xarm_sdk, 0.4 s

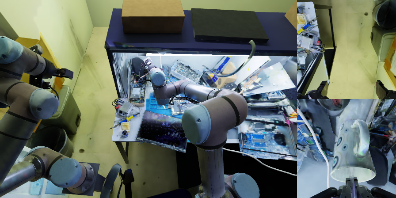R 686 46 170, 78 11 -61, -15 99 -1, 7. L 372 456 414, 46 2 -89, -2 100 1, 87. Camera -85 32 992, 54 3 -84, 8 -100 2
right.set_servo_cartesian([685.5, 46.1, 169.9, -179.4, 52.2, -171.0])
right.set_gripper_position(72)
left.set_servo_cartesian([371.6, 456.1, 413.6, 179.2, 27.3, -179.4])
left.set_gripper_position(847)

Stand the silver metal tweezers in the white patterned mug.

right.set_servo_cartesian([703.0, 47.6, 143.2, -179.6, 44.1, -171.2])
right.set_gripper_position(66)
